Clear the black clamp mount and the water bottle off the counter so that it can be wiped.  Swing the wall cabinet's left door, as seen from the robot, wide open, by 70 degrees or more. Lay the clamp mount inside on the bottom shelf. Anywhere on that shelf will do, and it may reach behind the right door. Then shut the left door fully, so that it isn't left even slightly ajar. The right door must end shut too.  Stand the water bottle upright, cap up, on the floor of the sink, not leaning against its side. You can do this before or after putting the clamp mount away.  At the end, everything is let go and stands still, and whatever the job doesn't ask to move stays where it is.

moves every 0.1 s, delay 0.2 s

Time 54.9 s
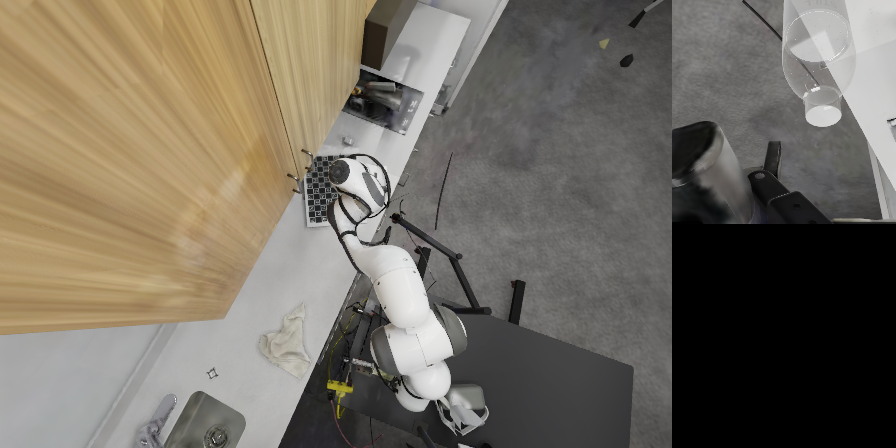C573 R539744374544584533438501579070e546675238

R514533512
R513530513
R511525513
R508520512
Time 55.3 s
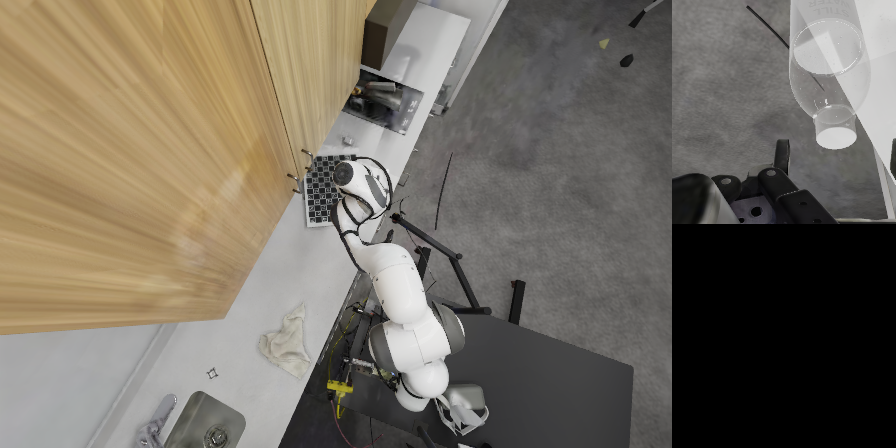C573 R542752374544584532439501579062e546675239

R506516511
R505513510502497500500
R504512509501497500500
R504511508501497500500
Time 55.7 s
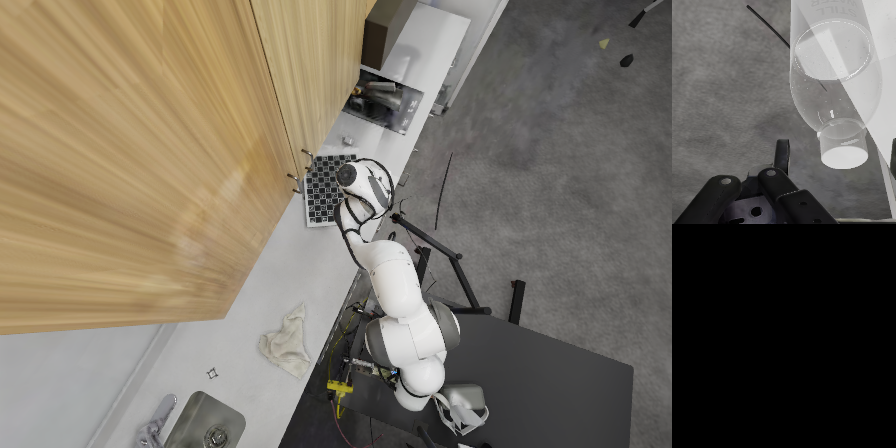C573 R545757376544584532440501580062e544677241

R504511508
R504511509
R503509508
R502507507
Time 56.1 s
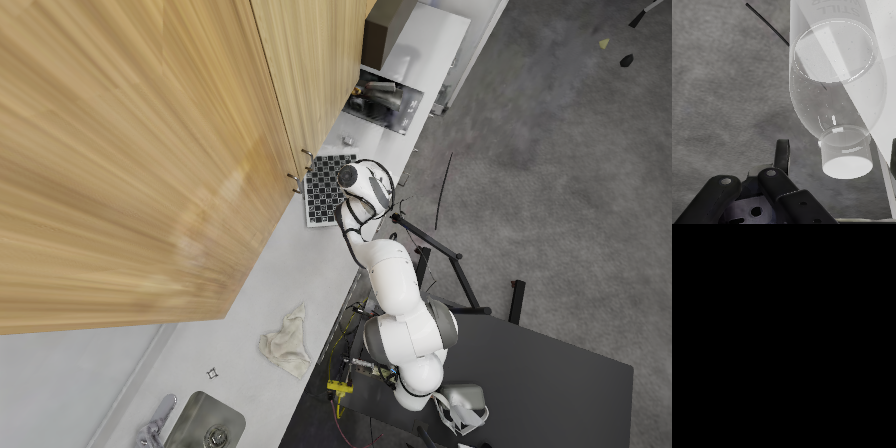C573 R546760377544584532440501580062e543677242

R501504506501497501500
R500503505501497501500
R500502504
R500502502
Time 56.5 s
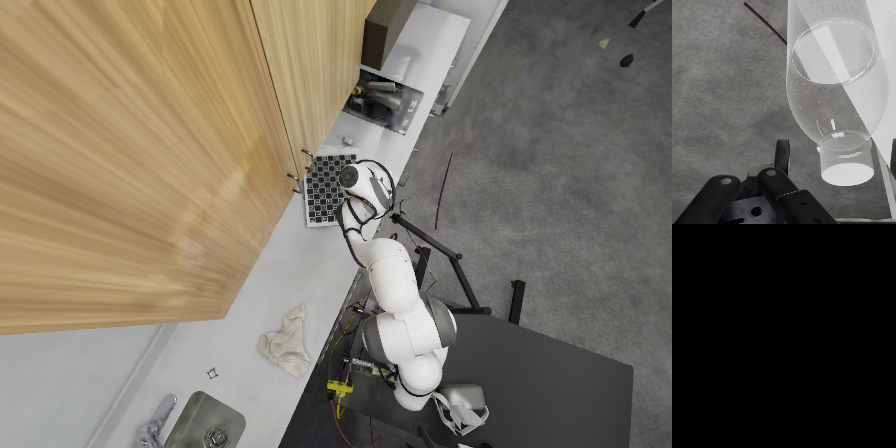C573 R547761378544584533440500580062e542678243

hold
hold
hold
hold
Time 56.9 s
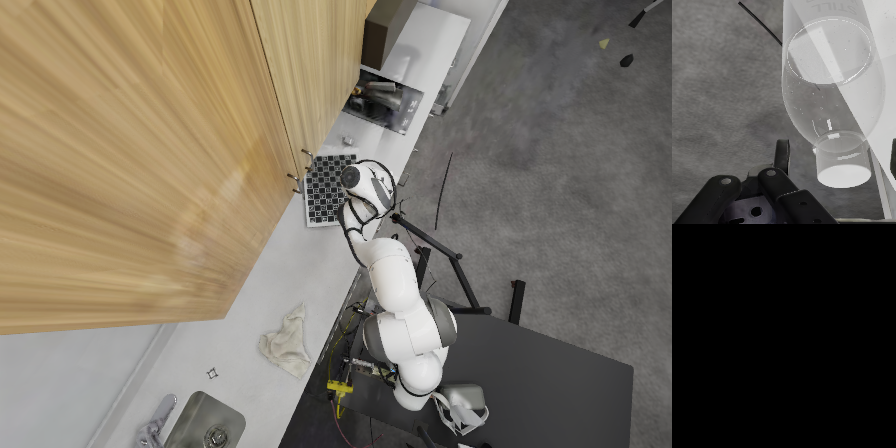C573 R547762379543584534438500579062e543678243

hold
R500499500500500500460
R500499500500500500460
R500499500500500500460
R500499500500500500460
